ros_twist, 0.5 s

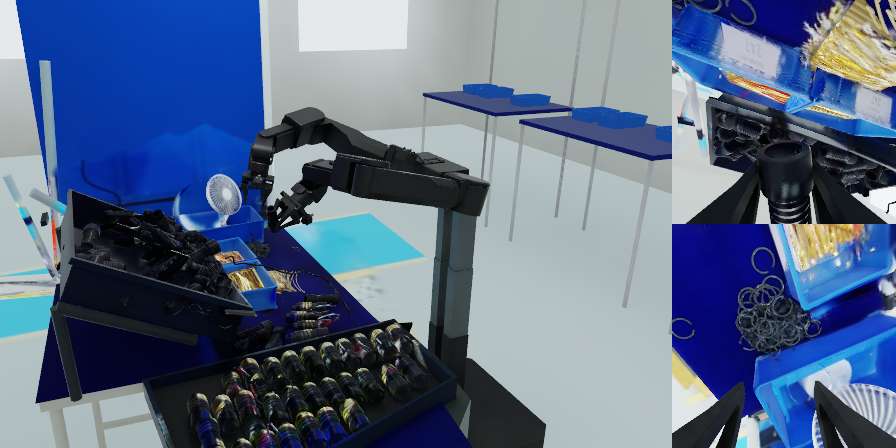R 673 -169 174, 19 -3 -98, 93 -31 19, 53. L 658 7 155, 80 8 -60, -28 92 -26, 37. Base. Camera 1136 1656 777, -36 -87 -34, -92 38 0

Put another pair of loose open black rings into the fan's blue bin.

right_twist: {linear: {x: -0.018, y: 0.132, z: 0.063}, angular: {x: 0.23, y: 0.06, z: -0.35}}
right_gripper: {position: 0.054}
left_twist: {linear: {x: -0.022, y: -0.057, z: 0.001}, angular: {x: 0.19, y: -0.09, z: -0.16}}
left_gripper: {position: 0.031}
cmd_vel: {linear: {x: 0.000, y: 0.000}, angular: {z: 0.000}}
